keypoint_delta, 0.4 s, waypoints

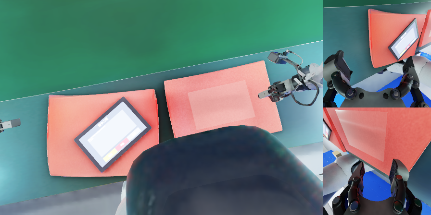R 369 864 176, -57 80 -17, 79 60 17, 59. L -484 778 71, 44 84 31, 88 -47 4, 120. Camera 958, 0 99 15, 100 0 0

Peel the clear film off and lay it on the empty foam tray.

R500424503508516512523508518 L500500500504497500496502500
